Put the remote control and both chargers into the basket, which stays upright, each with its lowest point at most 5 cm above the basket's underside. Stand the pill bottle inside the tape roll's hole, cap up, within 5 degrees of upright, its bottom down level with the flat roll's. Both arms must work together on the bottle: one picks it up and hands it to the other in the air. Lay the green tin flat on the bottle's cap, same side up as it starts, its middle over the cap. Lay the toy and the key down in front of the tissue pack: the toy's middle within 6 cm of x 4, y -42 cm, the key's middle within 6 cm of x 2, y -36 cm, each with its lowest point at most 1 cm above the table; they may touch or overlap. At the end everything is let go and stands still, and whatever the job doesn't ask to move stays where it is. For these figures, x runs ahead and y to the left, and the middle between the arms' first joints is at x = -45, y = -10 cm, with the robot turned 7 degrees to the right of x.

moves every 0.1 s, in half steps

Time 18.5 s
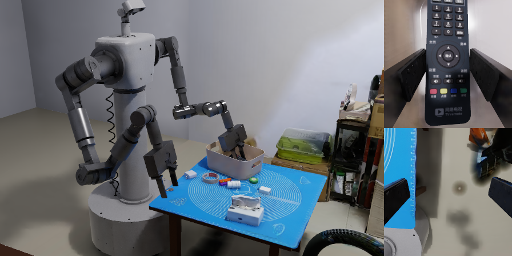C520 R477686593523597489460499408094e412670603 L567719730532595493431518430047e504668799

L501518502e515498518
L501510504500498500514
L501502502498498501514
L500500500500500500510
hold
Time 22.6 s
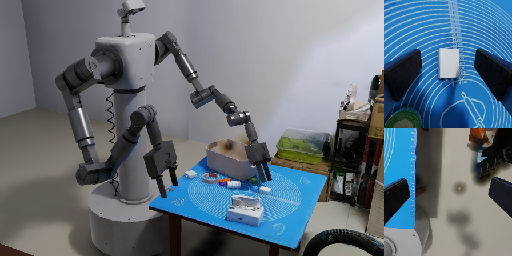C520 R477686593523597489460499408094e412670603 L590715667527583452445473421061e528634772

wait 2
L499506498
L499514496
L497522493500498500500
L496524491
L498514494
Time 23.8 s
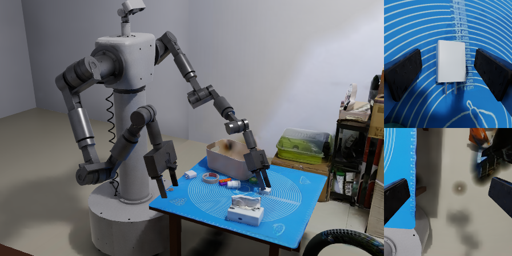C520 R477686593523597489460499408094e412670603 L589724665529583453446473420055e524632765

L499508496500500500479
L499504498500500500460
L499500498500500500460
L500500500500500500465
L500500500500500500465
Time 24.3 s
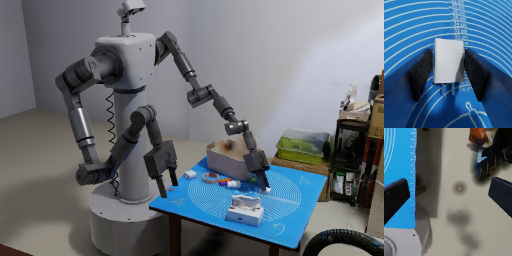C520 R477686593523597489460499408094e412670603 L589725665529583452447473420036e524631764

L500500500500500500465
L505474507
L509448512
L516422524
L517402528
L508404542503506497490
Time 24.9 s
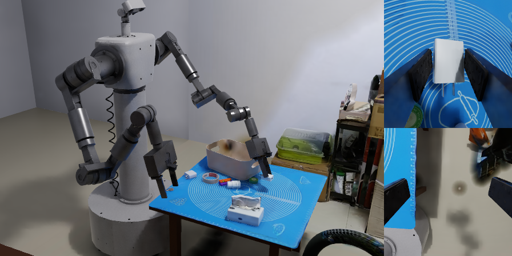C520 R477686593523597489460499408094e412670603 L591706669529583452445473421036e530635776

L496408551502514495490
L477424569504526494490
L465434580507534491490
L462438585507534491490
L462438585507534491490e519510583
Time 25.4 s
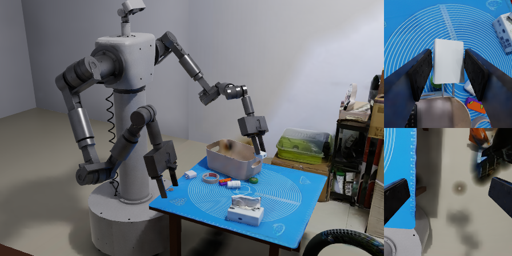C520 R477686593523597489460499408094e412670603 L584686687522583449424482437036e540636799

L460438584506534489490e514508574
L459438582506534489490
L462438584507536491490
L462436584507536491490
L470448567505528492490e511488550
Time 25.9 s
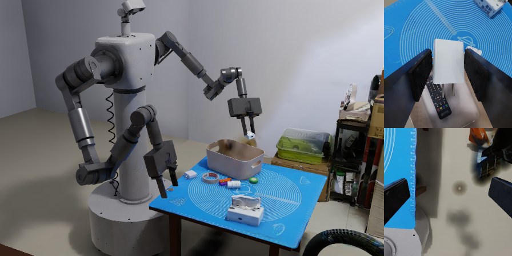C520 R477686593523597489460499408094e412670603 L573671706513585449408491462036e546633817

L478460549504520494490e504496533
L488480524501510497490
L497496508
hold
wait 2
L502528493500502500490e493512498
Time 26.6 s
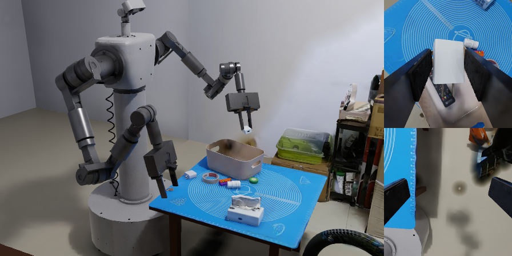C520 R477686593523597489460499408094e412670603 L571666712511585449404495471036e545634821

L501600476500510500490e475538497
L494680468504520499490e457564493
L482722475505524496490e443574492
L472712489504522494490e445570496
L474644499504516494490e461546498
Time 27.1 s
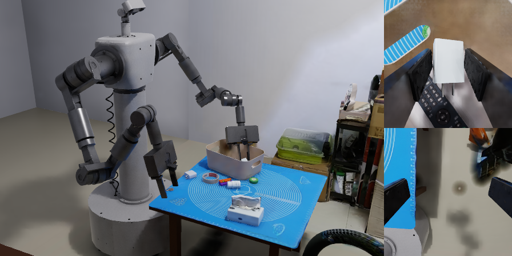C520 R477686593523597489460499408094e412670603 L568712708505587451401499488036e536647820

L485560499501506497490e482520498
L497510499
hold
hold
hold
L499512498
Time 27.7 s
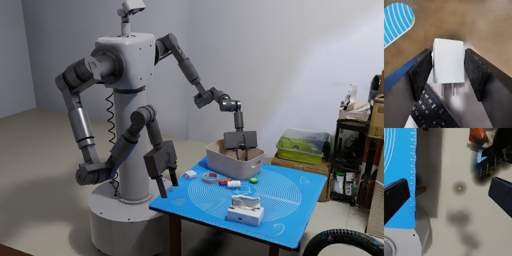C520 R477686593523597489460499408094e412670603 L567716707506587450401500490036e533650820

L499524498
L501518502e476524488
L498518501e470528484
L496526500500502500490
L497518499500502500514
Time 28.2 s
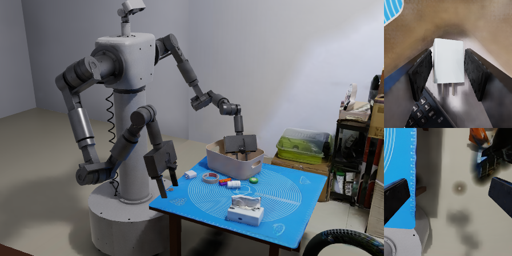C520 R477686593523597489460499408094e412670603 L567722708505587450400501491037e529653818

L500504500500500500514
L500500500500500500510
hold
hold
hold
L500476500
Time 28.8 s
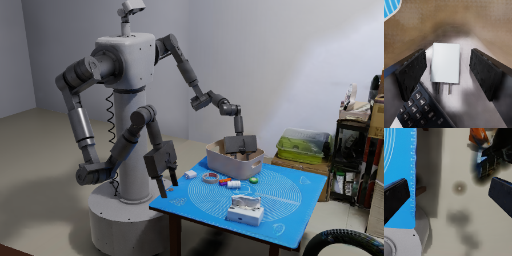C520 R477686593523597489460499408094e412670603 L567721708505587450400501491050e529653818

L500454500
L498428501e508492493
L496410501502502499500e511488489
L485406499504516499507
L476404499507528497507
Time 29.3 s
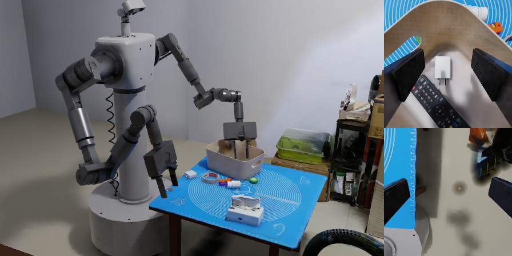C520 R477686593523597489460499408094e412670603 L564701707502588452400501498055e534648816

L470404499507532497509
L468404500507534495507
L468406500507532495509e530454467
L470408499507530495507e525454460
L473428498506524498506
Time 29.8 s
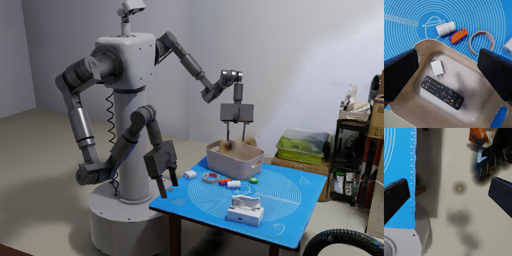C520 R477686593523597489460499408094e412670603 L556677707492591459404504527071e543636810

L482446498504518499500
L493472498502510499500
L498492501
Le496506495
Le494506496
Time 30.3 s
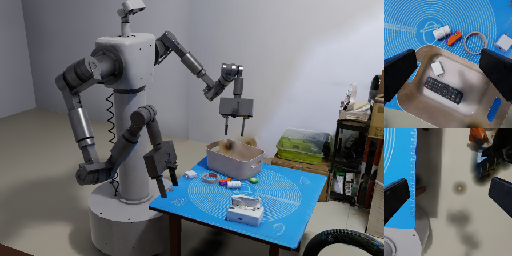C520 R477686593523597489460499408094e412670603 L554672707490591461406504533073e545632806

hold
L480528499504508499500e488516492
L426596497511528496500e458556474
L355662496518550495500e416598455
L301686500519564495500e381620448
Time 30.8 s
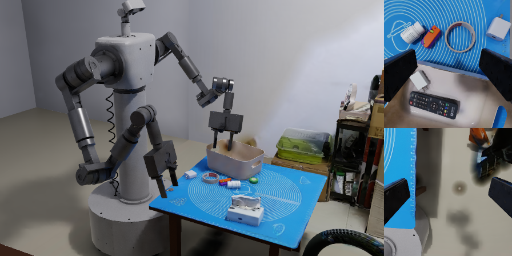C520 R477686593523597489460499408094e412670603 L534695707485595473418503557073e534644801

L282666503516568496500e366614447
L303622501510560498500e374590459
L369568499504538499500e414554473
L446524499500514500500e464522490
L490504502
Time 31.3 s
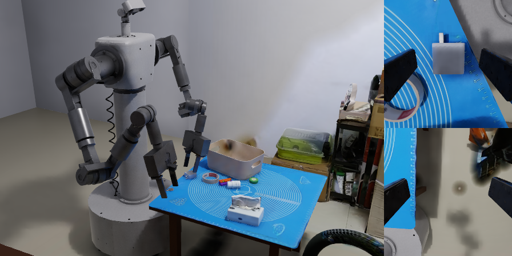C520 R477686593523597489460499408094e412670603 L499718707479597485444500583073e512661793

hold
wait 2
L500510500
L502520499
L502526499e457524495
L500528500e443530492
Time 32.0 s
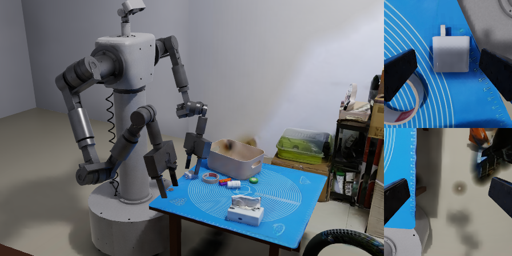C520 R477686593523597489460499408094e412670603 L501722707479597485444501583073e508664793

L494526500
L498524501
L500522500e467514493
L500512500502498499460e469512493
L496504500500498500460
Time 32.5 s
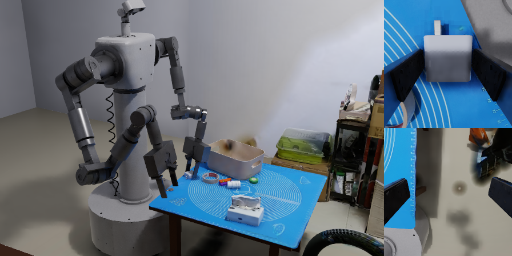C520 R477686593523597489460499408094e412670603 L500727707479597486444500583051e501667792

L500500500500500500460
L501500502500500500460
L500500500500500500460
L500500500500500500460
L500476500
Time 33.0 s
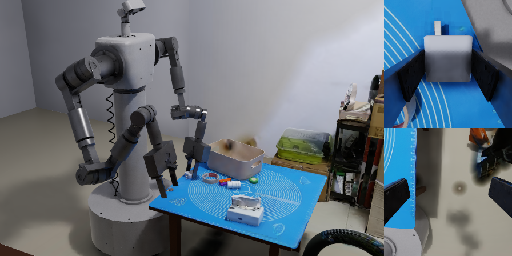C520 R477686593523597489460499408094e412670603 L500726707479597486444500583047e501667792

L500454500
L510428503
L519410505500498500490e509486473
L546416514500490500490e517484483
L566432521500482500490
